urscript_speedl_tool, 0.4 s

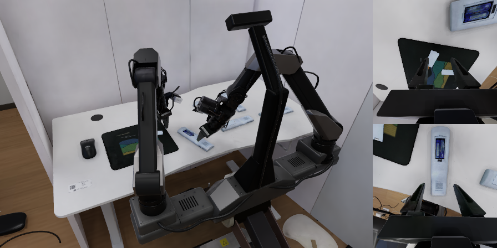R 75 638 803, -35 87 35, 72 1 69, 68. L -103 632 883, 9 99 9, 57 2 -82, 51. Camera 694, 0 59 81, 100 0 0

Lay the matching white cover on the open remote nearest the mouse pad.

speedl(in_tool([0.001, 0.000, -0.001, 0.00, 0.00, 0.00]), a=5) # right
rq_move(66) # right
speedl(in_tool([-0.054, -0.061, 0.002, -0.05, -0.20, 0.93]), a=5) # left
rq_move(117) # left
